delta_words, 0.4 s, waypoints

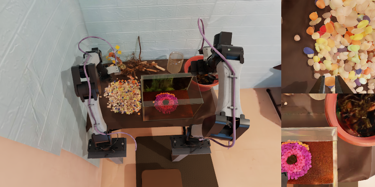R 286 608 479, -2 90 44, 100 0 5, 90. L -216 839 596, 28 96 7, 28 -1 -96, 10. Camera 917, -2 86 50, 100 2 0

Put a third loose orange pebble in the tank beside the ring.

R right 0 L right 94 up 145 near 63 tipaway 6 cw 5 tipleft 9 close 4
